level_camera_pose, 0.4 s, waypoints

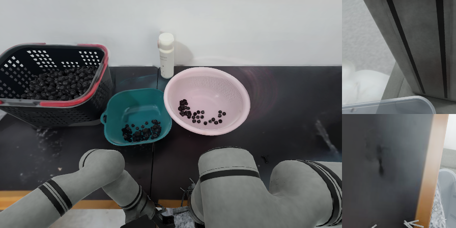R 62 484 -15, 2 100 -8, 20 -8 -98, 0. L -8 560 -78, 42 79 -45, -90 29 -33, 3. Camera 499, 0 85 53, 100 0 0
R516621246502600492520492402000 L498640230542579455410529467003

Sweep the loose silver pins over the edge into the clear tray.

R522620264501600496526496403000 L498640230542579455410529467000
